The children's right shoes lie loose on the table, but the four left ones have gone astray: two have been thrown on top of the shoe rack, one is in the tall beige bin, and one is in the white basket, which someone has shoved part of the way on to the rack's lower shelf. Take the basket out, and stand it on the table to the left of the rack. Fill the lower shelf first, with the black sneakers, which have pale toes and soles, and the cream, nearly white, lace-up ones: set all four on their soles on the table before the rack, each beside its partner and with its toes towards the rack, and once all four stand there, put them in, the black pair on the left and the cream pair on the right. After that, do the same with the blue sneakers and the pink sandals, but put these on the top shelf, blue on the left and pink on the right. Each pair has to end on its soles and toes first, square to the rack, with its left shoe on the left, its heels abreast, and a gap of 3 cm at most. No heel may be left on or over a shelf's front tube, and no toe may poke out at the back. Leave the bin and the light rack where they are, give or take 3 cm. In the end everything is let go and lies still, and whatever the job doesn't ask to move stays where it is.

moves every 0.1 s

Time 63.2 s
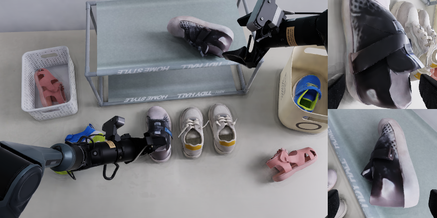C565 R541645368433562540543489590098 L491701317573560532563422503087

L472485489500500502500
L471484489500500502500
L470486492504496507500
L469486496508491511500
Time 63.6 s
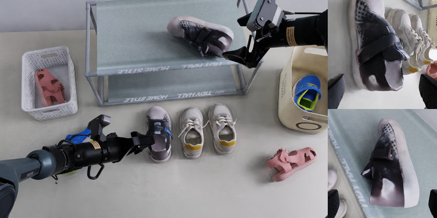C565 R541645368433562540543489590098 L483693316571560537565424500087

L467487500510488515500
L466490503511487517500
L464492504510487518500
L463492503510488519500
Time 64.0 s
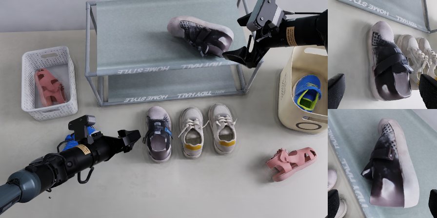C565 R541645368433562540543489590098 L472687319553563557577436499087

L459491503508488520500
L457491502507489520500
L467496500503492515500
L467498498502493514500
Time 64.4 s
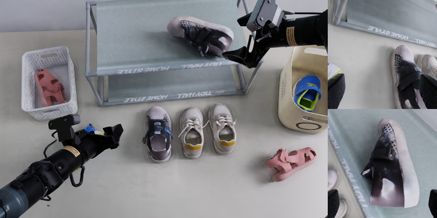C565 R541645368433562540543489590098 L460682321534564568587451502087

L463498498501493515500
L462497499501493515500
R498507507500496500500 L457497499500492515500
R495514514501493500500 L457495499500493515500
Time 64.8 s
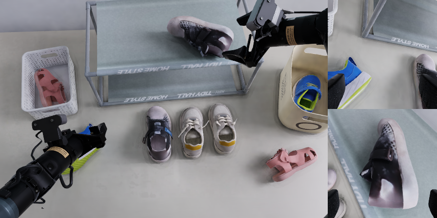C565 R541646369432562539541489590098 L448680321519567572593464508087

R494519518501491500500 L459493500501494514500
R495515512500493500500 L471496500500497510500
R492514507500496500500 L477496500499497507500
R490512505 L479496499499497506500
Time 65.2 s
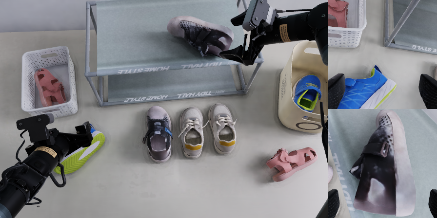C565 R540652373430562534535489593098 L438678321508567574596475512087

R488512505500498500500 L480495499499497506500
R488512504 L482496499499497506500
R488510504 L485497500499498505500
R490508504 L487498500500498504500
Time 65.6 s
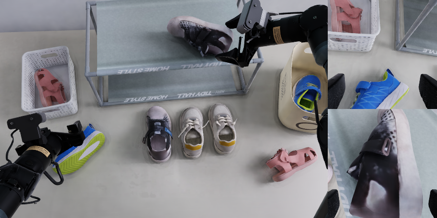C565 R538656374429563532534490594098 L433677321503567574597480514087

R491507504 L489498500500499504500
R491508504500500500500 L490498500500499503500
R491508503 L490499499499498503500
R492507503 L491499499499498502500
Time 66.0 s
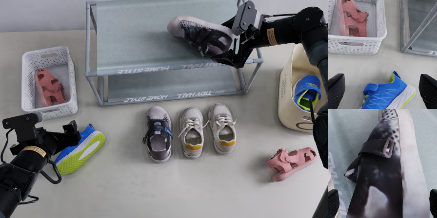C565 R535659375429563531533491594098 L430676321500567574597484515087

R494503502 L494499500
R495501502 L496499501
R496500501 L498500501
R497500501 L498500500
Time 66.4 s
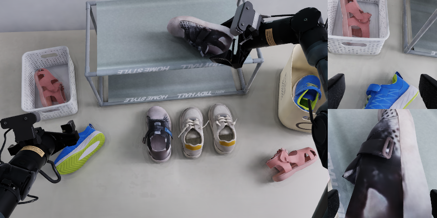C565 R535659375429563531533491594098 L429676321499567574597484516087

R497500501
R496500501
R497500501
hold
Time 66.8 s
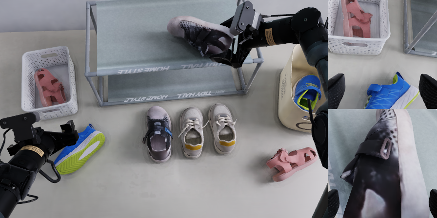C565 R535659376429563532534490594098 L429676321498567574597484516087

hold
hold
hold
hold
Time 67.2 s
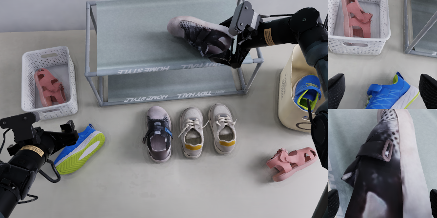C565 R534659376429563532533490594098 L429676321498567574597484516087

hold
hold
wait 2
R500500500500499500460
R500500500500499500460
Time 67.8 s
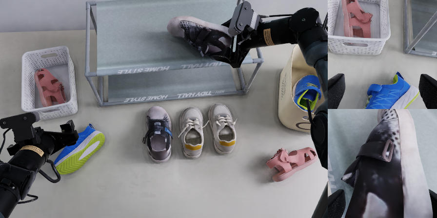C565 R534659376429563532533490594078 L429676321498567574597484516087

R500500500500500500460
R500499499500500500460
R500499499500500500460
R500499499500500500460
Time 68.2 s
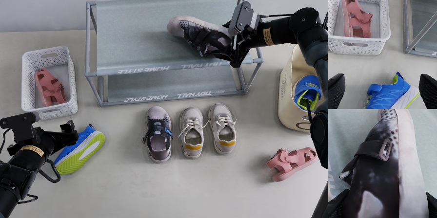C565 R534659376429563532533490594071 L429676321498567574597484516087

R495481494498501501490
R490463489497503502490
R481461480495506503490
R473465473494508504490
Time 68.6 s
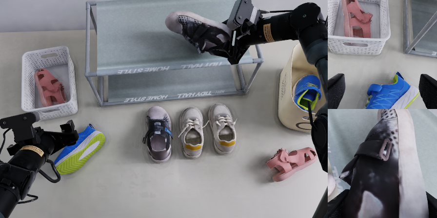C565 R531653373429563532538496593071 L429676321498567574597484516087

R468474469493510505490
R469485468493512506490
R472490470493513506490
R472490470494513506490
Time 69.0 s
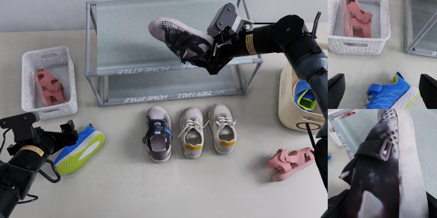C565 R519650361429563532547507588071 L429676321498567574597484516087

R473488471494513507490
R472488470494514507490
R473489469494514508490
R474490469494514508490
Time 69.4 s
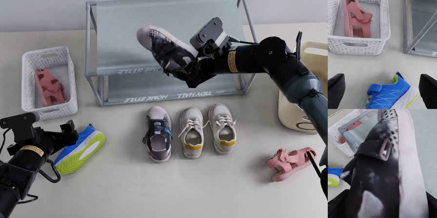C565 R509649351430562537558519579071 L429676321498567574597484516087

R474492468495513508490
R474492468495513509490
R476494469495513509490
R476495469495514510490
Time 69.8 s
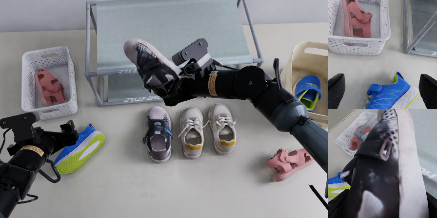C565 R499650339431560540565529570071 L429676321498567574597484516087

R477495469495514510490
R477497470495514511490
R478499470495513511490
R480500472496513510490
